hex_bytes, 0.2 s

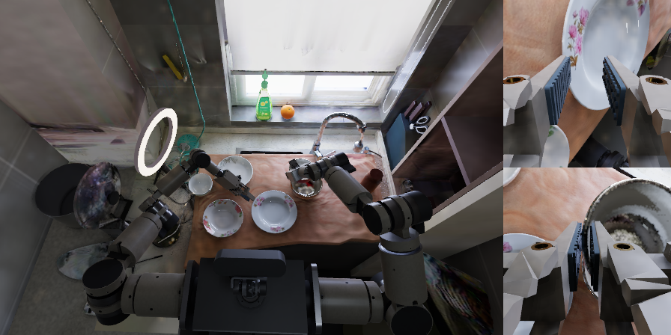R 149 1050 581, -10 87 48, 90 -13 42, 6. L -30 1164 517, 66 69 -29, 64 -72 -26, 25. Camera 1238, -2 87 50, 100 2 0

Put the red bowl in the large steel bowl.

79B8FB75F76D82090FFFF800800800800800800A76
